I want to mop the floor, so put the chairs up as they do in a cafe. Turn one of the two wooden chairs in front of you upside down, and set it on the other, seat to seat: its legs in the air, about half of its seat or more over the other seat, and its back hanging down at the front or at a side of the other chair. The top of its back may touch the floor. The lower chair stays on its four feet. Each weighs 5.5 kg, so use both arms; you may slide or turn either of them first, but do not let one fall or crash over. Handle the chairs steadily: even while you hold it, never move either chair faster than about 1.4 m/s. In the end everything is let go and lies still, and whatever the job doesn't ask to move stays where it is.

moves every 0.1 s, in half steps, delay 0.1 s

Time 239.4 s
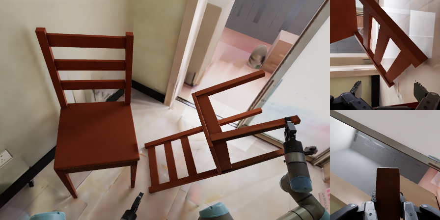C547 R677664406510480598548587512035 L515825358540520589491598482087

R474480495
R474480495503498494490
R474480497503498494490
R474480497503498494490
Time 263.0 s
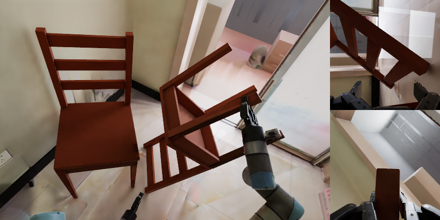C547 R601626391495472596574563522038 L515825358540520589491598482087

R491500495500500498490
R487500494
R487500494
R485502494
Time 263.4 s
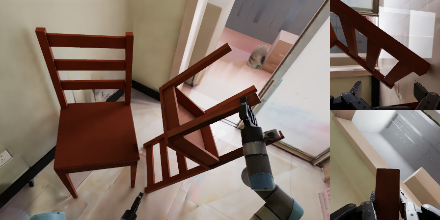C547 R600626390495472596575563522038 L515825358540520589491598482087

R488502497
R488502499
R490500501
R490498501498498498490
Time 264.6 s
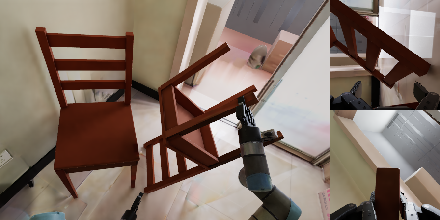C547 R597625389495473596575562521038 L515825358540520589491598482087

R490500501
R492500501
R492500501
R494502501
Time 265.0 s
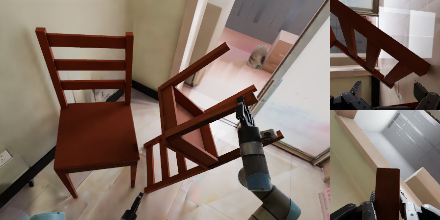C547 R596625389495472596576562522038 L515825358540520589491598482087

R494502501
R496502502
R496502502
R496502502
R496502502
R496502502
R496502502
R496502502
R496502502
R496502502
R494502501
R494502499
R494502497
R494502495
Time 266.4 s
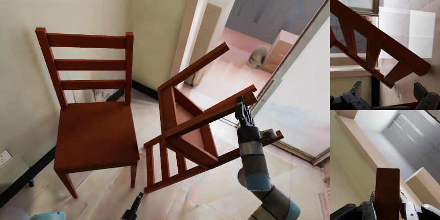C547 R596625389495472596576562522038 L515825358540520589491598482087

R492502495
R491500495
R492500495
R492500495
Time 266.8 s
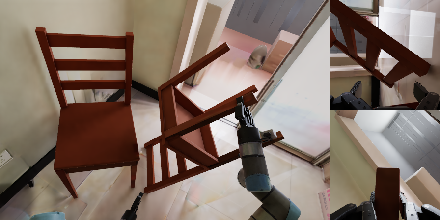C547 R595625388495472596576562522038 L515825358540520589491598482087

R493500493
R491498493500498498490
R491498493
R489498495
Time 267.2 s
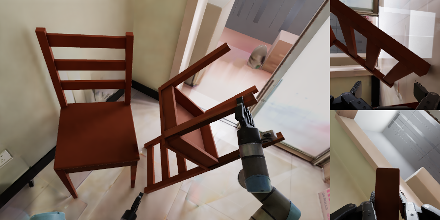C547 R595625387495473596576561522038 L515825358540520589491598482087

R486496496
R484496496
R482496498500500496490
R482498496
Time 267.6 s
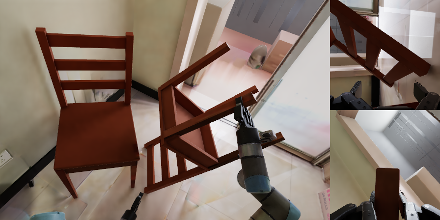C547 R593625387494473596576561522038 L515825358540520589491598482087

R482498498
R486498496
R486498498
R488500499
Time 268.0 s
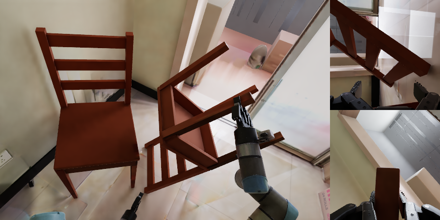C547 R592624387495472596577560522038 L515825358540520589491598482087

R486498498
R488498499
R490498499
R490498499500498498490
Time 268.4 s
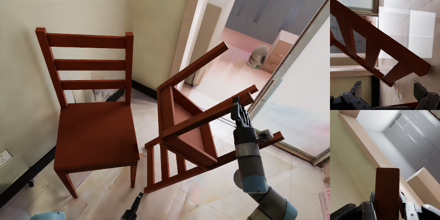C547 R590624386494472596577560522038 L515825358540520589491598482087

R488498499
R488498499
R488498499
R488498499
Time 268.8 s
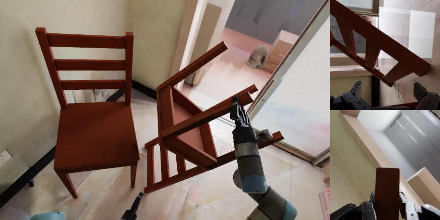C547 R589624386494472596577559522038 L515825358540520589491598482087

R488498499
R488498499
R490500499500498498490
R490500499
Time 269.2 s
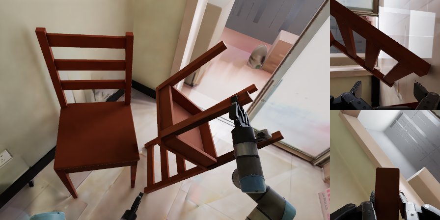C547 R588623386494472596577559522038 L515825358540520589491598482087

R490498499
R492500499
R492500499
R494500499
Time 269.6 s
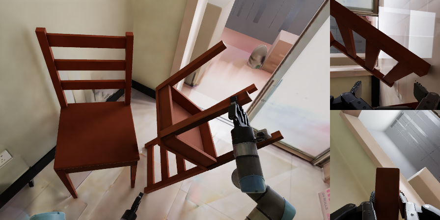C547 R588623386494472596578559522038 L515825358540520589491598482087

R494500499
R494502499
R494502499
R494502499
R494500501
R494500501
R496500502
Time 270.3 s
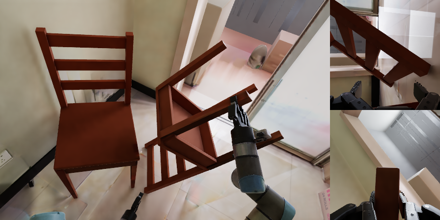C547 R587623386494472596578559522038 L515825358540520589491598482087

hold
R498502500
hold
hold
R496502502
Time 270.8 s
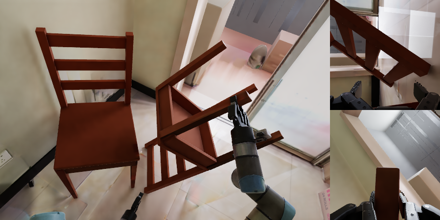C547 R588623386494472596578559522038 L515825358540520589491598482087

R496502502
R494500501498500498490
R492500501
R490500501496502500490
R486500498
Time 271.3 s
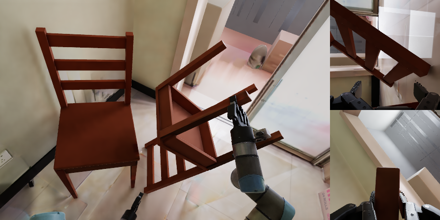C547 R587623386494473596578559521038 L515825358540520589491598482087

R484500498498504500490
R482500500
R482502500496504498490
R482502500
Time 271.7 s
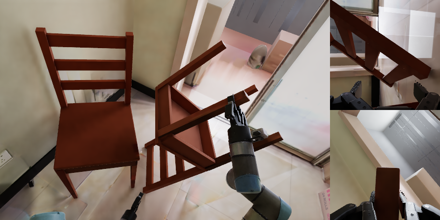C547 R584623386497474596579559519038 L515825358540520589491598482087

R482502500496502500490
R484500502498502500490
R483502504496502500490
R483502504
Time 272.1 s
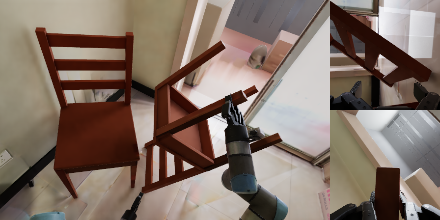C547 R582622385499475597580558516038 L515825358540520589491598482087

R484502502496502500490
R486502502
R486502502496502500490
R483500504496502500490
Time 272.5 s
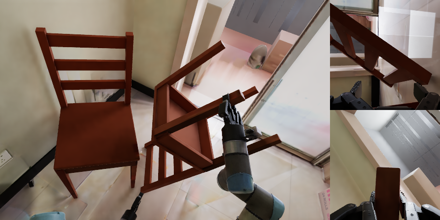C547 R579622385500477597580558514038 L515825358540520589491598482087

R483500504
R484500502496502500490
R486502502496502500490
R484502502
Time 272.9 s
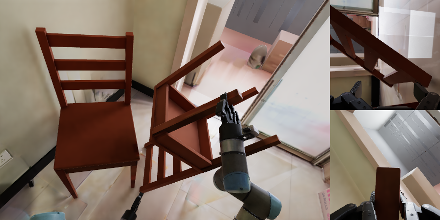C547 R577621385502479598581558511038 L515825358540520589491598482087

R482502502496502498490
R484502502
R481502504496504498490
R485500504
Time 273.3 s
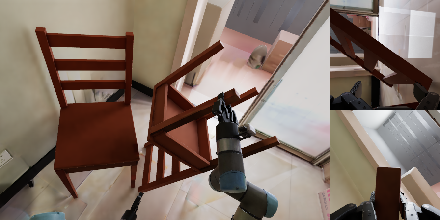C547 R574621385504480598581557508038 L515825358540520589491598482087

R481500504
R485502504
R480504502
R481504504498500498490
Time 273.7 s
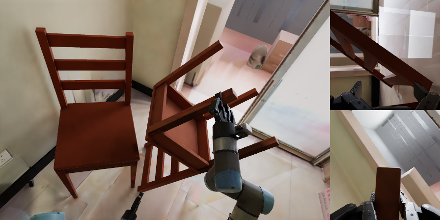C547 R571621384505481598582557507038 L515825358540520589491598482087

R481504504
R483504506
R485504506
R483504506498498498490
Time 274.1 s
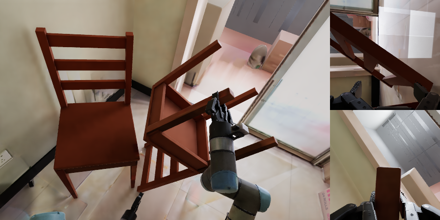C547 R568620384505481598582556507038 L515825358540520589491598482087

R483504506
R483504506
R483504506
R483504506498498498490
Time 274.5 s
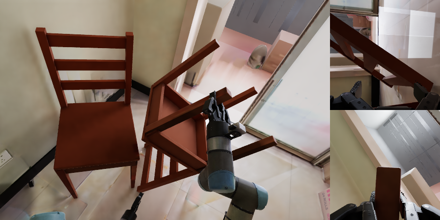C547 R566620383505481598583555507038 L515825358540520589491598482087

R483504508
R483504508
R489506507
R489506507498500498490
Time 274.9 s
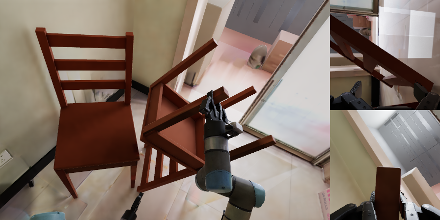C547 R563619383504481598583555507038 L515825358540520589491598482087

R489506507
R487506507
R491506509
R491506509
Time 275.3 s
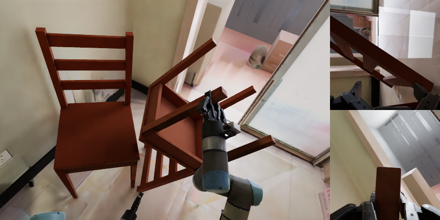C547 R561619383505480598584554507038 L515825358540520589491598482087

R489506509
R491508507
R491508509
R493508509498498498490
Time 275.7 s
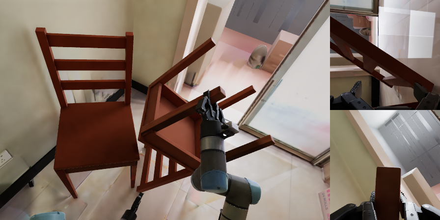C547 R560619383505480598584554507038 L515825358540520589491598482087

R491508509
R493508509
R493508509
R495508509
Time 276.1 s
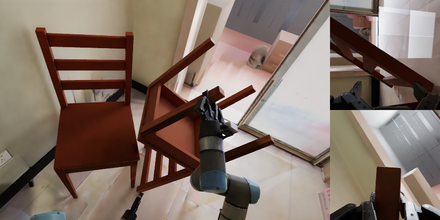C547 R559619383504480598585553507038 L515825358540520589491598482087

R493508509
R493508509
R491508509
R493508511
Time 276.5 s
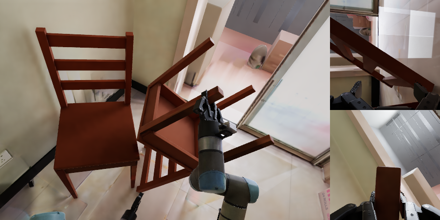C547 R558619382504480598585553507038 L515825358540520589491598482087

R495508511
R495508511
R495508509
R495508509
